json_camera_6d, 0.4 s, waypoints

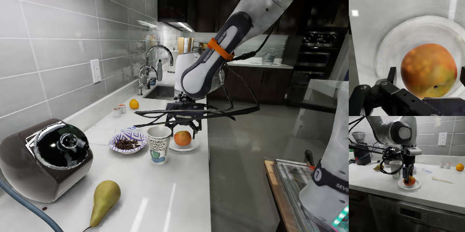R 37 93 755, -3 92 39, -99 -8 11, 89. Camera 422, 4 -92 -40
{"arm": {"position": [0.037, 0.093, 0.755], "rotation": [-0.138, 0.386, -0.912, -0.990, -0.083, 0.114], "gripper": 0.089}}

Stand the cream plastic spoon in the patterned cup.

{"arm": {"position": [0.029, 0.019, 0.769], "rotation": [-0.167, 0.240, -0.956, -0.984, -0.107, 0.145], "gripper": 0.089}}
